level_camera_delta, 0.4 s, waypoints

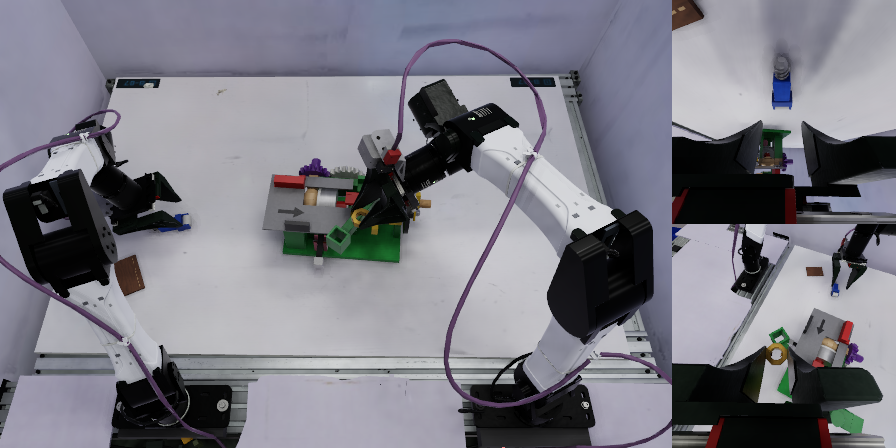R 23 711 410, -88 36 -31, -34 -1 94, 30. L -352 901 527, 26 97 5, -18 0 98, 56. Camera 955, -2 88 48, 100 2 0

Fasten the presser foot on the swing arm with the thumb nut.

R500500500500500500470 L507514499497501499501
